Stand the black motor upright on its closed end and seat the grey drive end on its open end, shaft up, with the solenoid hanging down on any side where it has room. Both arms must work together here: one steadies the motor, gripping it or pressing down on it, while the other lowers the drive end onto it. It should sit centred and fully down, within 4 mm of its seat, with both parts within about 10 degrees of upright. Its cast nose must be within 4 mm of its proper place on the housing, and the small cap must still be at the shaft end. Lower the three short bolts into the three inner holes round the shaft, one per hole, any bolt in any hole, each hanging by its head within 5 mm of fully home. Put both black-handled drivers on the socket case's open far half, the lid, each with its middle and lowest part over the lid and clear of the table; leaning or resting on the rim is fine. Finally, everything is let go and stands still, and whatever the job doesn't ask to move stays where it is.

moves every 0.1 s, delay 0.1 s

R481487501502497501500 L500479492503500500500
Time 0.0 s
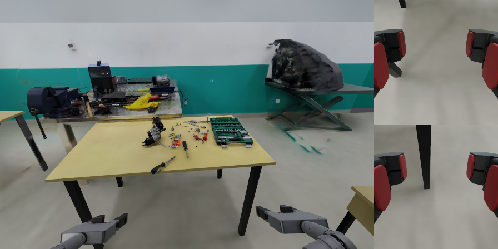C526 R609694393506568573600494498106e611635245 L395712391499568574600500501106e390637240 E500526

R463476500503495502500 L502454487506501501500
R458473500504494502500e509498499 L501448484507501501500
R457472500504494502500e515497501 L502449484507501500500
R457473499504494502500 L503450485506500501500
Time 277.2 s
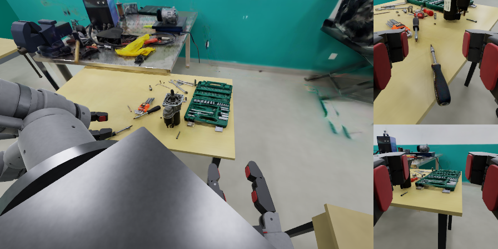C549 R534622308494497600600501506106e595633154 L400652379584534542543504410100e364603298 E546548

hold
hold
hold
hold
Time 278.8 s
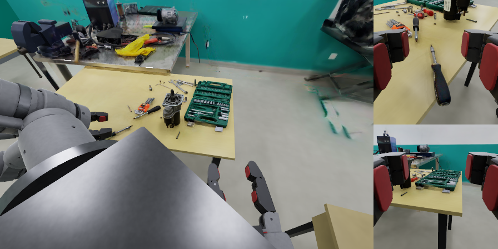C549 R534622308494497600600501506106e595633154 L400652379584534542543504410099e364603298 E546548

hold
hold
L500500500500500500505
hold
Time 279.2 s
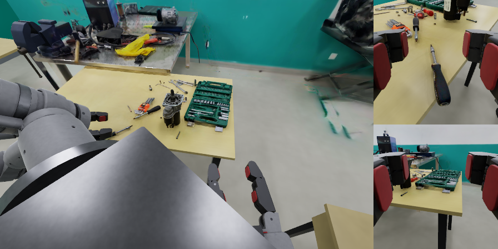C549 R534622308494497600600501506106e595633154 L400652379584534542543504410100e364603298 E546548

hold
L500499500500500500505
hold
hold
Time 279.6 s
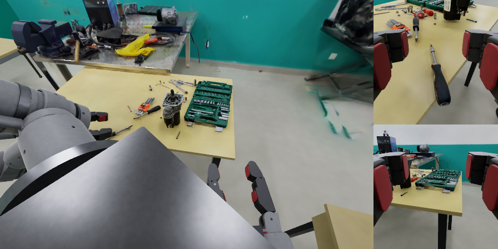C549 R534622308494497600600501506106e595633154 L400652379584534542543504410096e364603298 E546548

hold
hold
hold
hold
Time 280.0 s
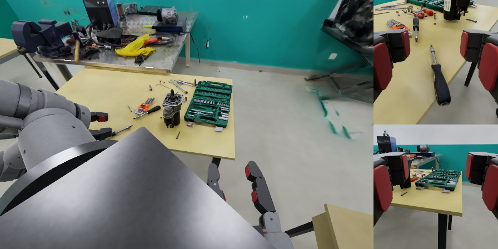C549 R534622308494497600600501506106e595633154 L400652379584534542543504410096e364603298 E546548

L500500500500500500505
hold
hold
L500499500500500500505
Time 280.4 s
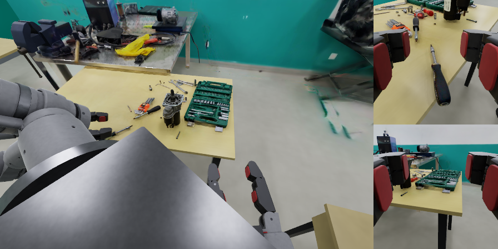C549 R534622308494497600600501506106e595633154 L400652379584534542543504410098e364603298 E546548

hold
hold
L501502500500500500494
L501503500500500500489
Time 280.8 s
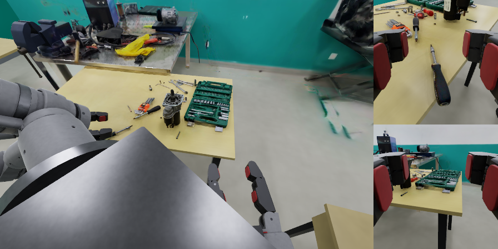C549 R534622308494497600600501506106e595633154 L400652379584534542543504410095e364603298 E546548

L501503501
L501503501500500500505
L501503500
L501503500
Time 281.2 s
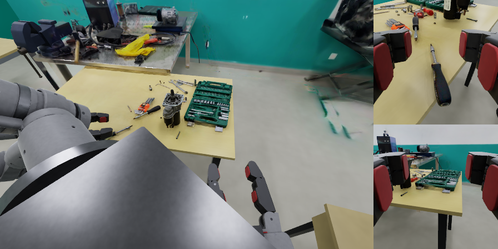C549 R534622308494497600600501506106e595633154 L400653379584534542543504410086e365603298 E546548

L500503501
L500503501500499500506
L501503500
L501502500
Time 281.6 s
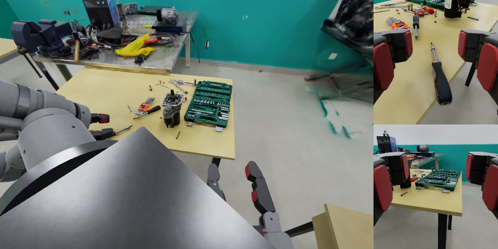C549 R534622308494497600600501506106e595633154 L400655379584534543544504410084e365604298 E546548

L501502500500500500496
L501503500500500500493
L500503500
L500503501
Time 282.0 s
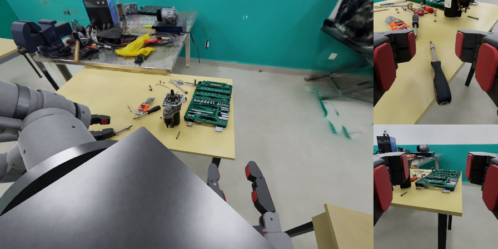C549 R534622308494497600600501506106e595633154 L401656379584534543544504410075e365604298 E546548

L501503501500499500505
L501503500
L501504500
L501504501500500500505
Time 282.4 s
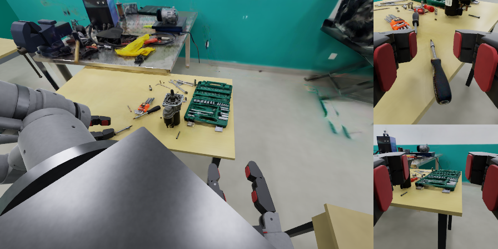C549 R534622308494497600600501506106e595633154 L401658379584534543545504411075e366605297 E546548

L501503501500500500505
hold
L500501500500500500493
L501502500
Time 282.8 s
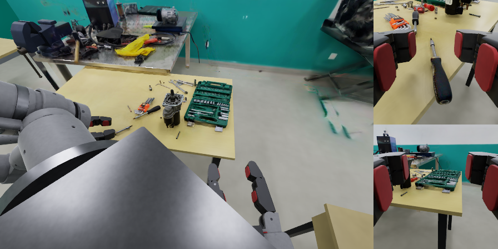C549 R534622308494497600600501506106e595633154 L401659380584534543545504411068e366606298 E546548

L501503500500500500511
L501503500
L501504500500499500506
L501504501500499500505
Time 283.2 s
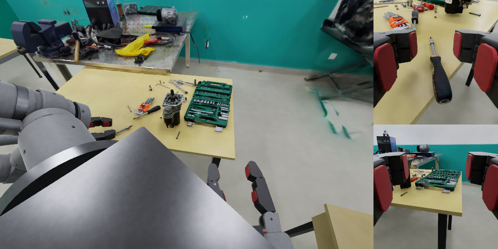C549 R534622308494497600600501506106e595633154 L402660380584534543545504411070e367606298 E546548

L501503501
L501503500
L500503500500500500507
hold
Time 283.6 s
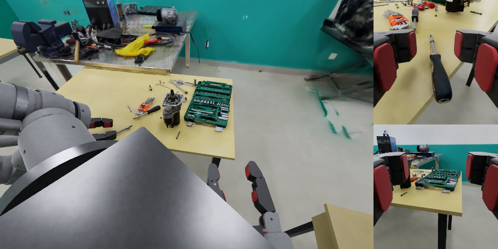C549 R534622308494497600600501506106e595633154 L402662380583534544546504411072e367607298 E546548

L501502500500500500493
L501503501
L501503501500500500513
L501503500
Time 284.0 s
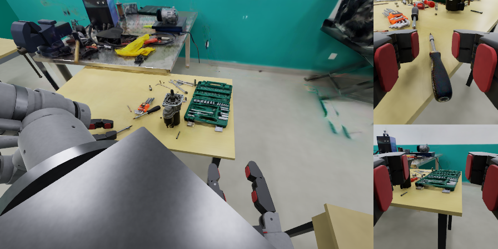C549 R534622308494497600600501506106e595633154 L403663380583534544546504411060e368607298 E546548

L500503500
L500503500500499500507
L501503500
L501503501
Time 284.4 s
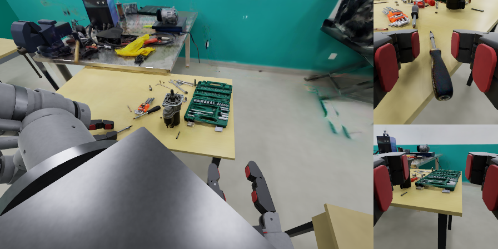C549 R534622308494497600600501506106e595633154 L403665380583534545546504411058e368608298 E546548

L501503501500500500506
L500503500500500500505
L500503500
hold
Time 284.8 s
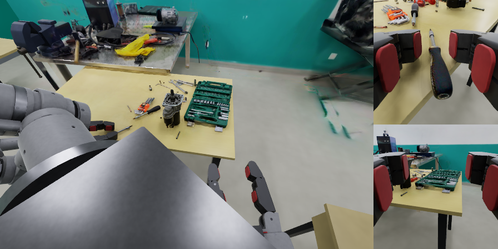C549 R534622308494497600600501506106e595633154 L403666380583533545547504412053e368609298 E546548

L500502500500500500506
L500503500
L500502500
L500502501500500500505
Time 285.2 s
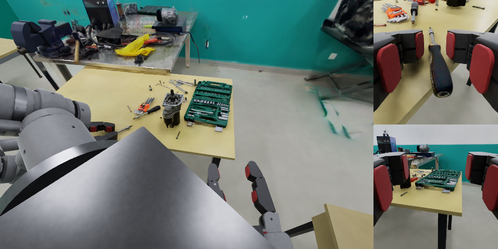C549 R534622308494497600600501506106e595633154 L403667380583534545547503412047e369609299 E546548

L500503500
L500502500
L500501500500500500460
L500500500500500500460
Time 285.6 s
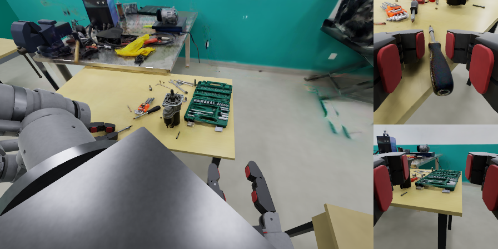C549 R534622308494497600600501506106e595633154 L403668380583533545547503412036e369609300 E546548

L500499500500500500484
hold
hold
hold
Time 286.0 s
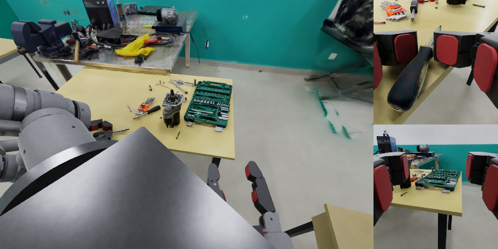C549 R534622308494497600600501506106e595633154 L403669380583534545547503412002e369609300 E546548

L500500500
L500501500
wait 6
L503486503
L507472507
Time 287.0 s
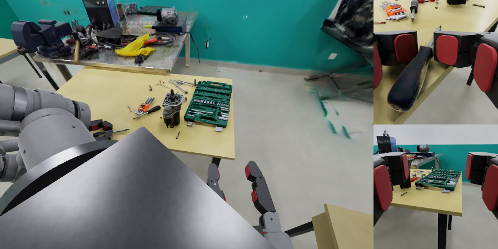C549 R534622308494497600600501506106e595633154 L404668380583534545546503412002e369609299 E546548

L512470515
L515474521
L512484518
L508493513
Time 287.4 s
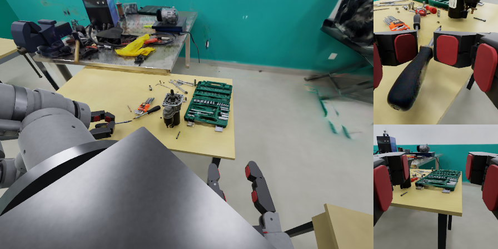C549 R534622308494497600600501506106e595633154 L409657386583534544546503411002e370610296 E546548

L507497511
L507497511
L507496511
L507496512
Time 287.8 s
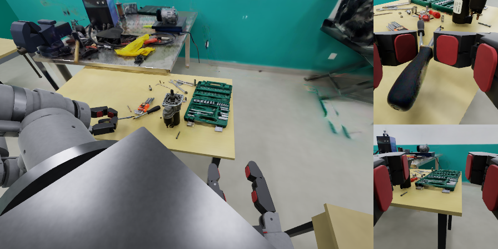C549 R534622308494497600600501506106e595633154 L411655391583534545546503411002e371611297 E546548

L507496512
L506497511
L506497510
L507496511
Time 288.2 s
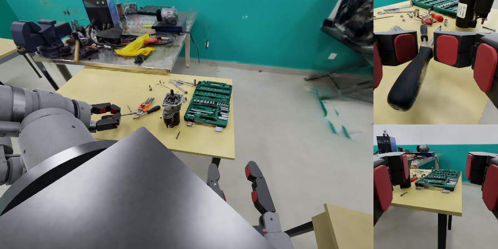C549 R534622308494497600600501506106e595633154 L414654396583533545546503411002e371612299 E546548

L507496512
L507496512
L507497511
L507497511
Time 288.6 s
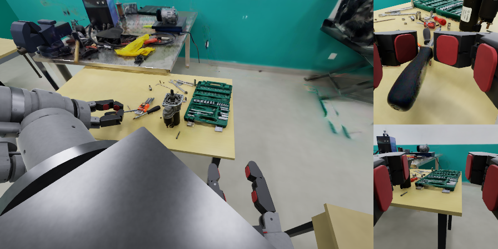C549 R534622308494497600600501506106e595633154 L417652401583533545546503411002e371612301 E546548

L507496512
L507496512
L507497511
L508497511
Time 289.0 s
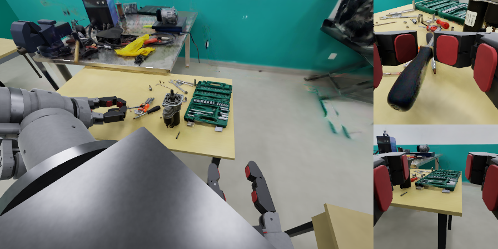C549 R534622308494497600600501506106e595633154 L420651406583533545546503411002e372613304 E546548

L508497511
L508497511
L508497511
L508497511
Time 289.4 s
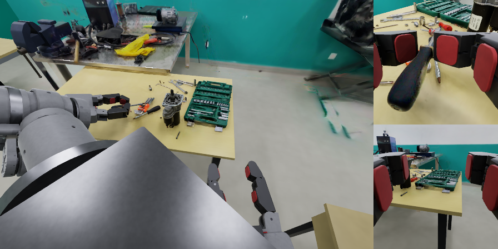C549 R534622308494497600600501506106e595633154 L424649411583533545546503411002e372613306 E546548

L508497511
L507497510
L508497510
L509497510
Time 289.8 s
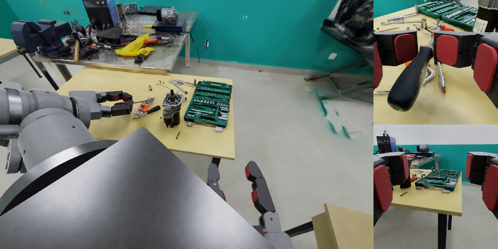C549 R534622308494497600600501506106e595633154 L427648415583533545546503411002e373613309 E546548

L509497510
L509498510500501500498
L510498511
L510497510
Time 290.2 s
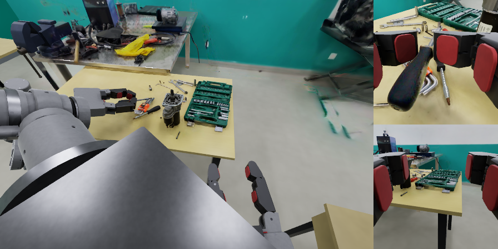C549 R534622308494497600600501506106e595633154 L431647420583533544545503411002e373614312 E546548

L509497510
L508498509
L509499509500501500498
L510499509
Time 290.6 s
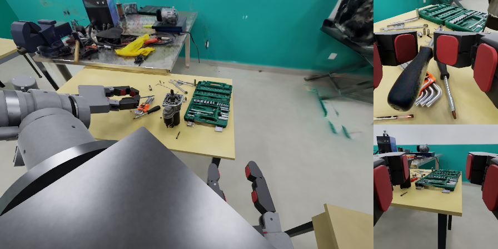C549 R534622308494497600600501506106e595633154 L435647424584534543545503411002e374614315 E546548

L510498509
L510498509500501500498
L511498509
L511498509
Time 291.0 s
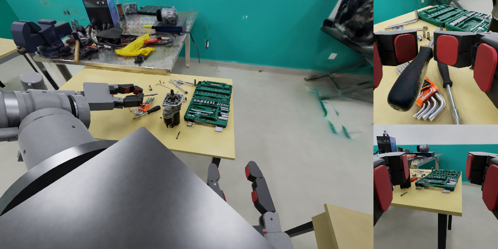C549 R534622308494497600600501506106e595633154 L439646428584533542544504410002e375614319 E546548

L510499509500501500498
L509499509
L510498509
L511499508500501500498
